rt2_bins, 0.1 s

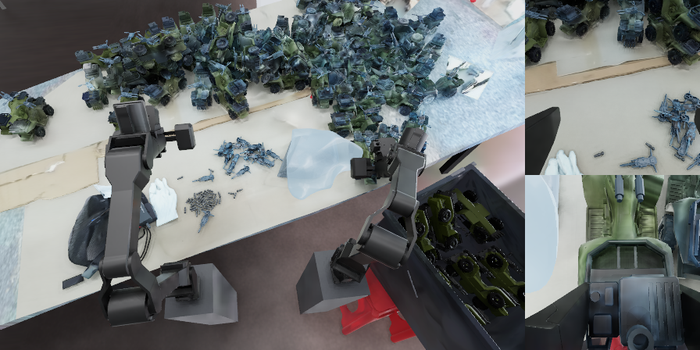R 288 -384 107, 51 -5 -86, -9 -100 0, 45. L 353 234 298, 78 1 -62, 1 -100 0, 86. Camera -137 2 882, 49 -3 -87, -10 -99 -2

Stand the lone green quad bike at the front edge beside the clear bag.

0 128 129 124 128 128 130 140 128 128 128 128 128 128 0
